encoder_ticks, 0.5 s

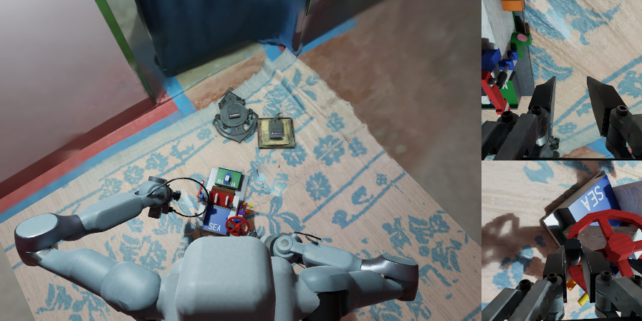R joints -52 34 -45 121 -49 -18 -32, 204 -37 174, 26 49 -83, 61 59 53, 15. L joints -8 -23 80 -112 68 -31 40, 383 268 220, 24 -5 -97, 23 97 0, 29. Camera 48 -24 1555, 35 0 -94, 0 -100 0
1452,2430,1532,3427,1489,1848,1688,15,1951,1789,2957,775,2824,1699,2508,29

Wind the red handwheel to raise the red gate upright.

1458,2535,1509,3382,1450,1808,1645,0,1951,1789,2957,775,2824,1699,2508,29
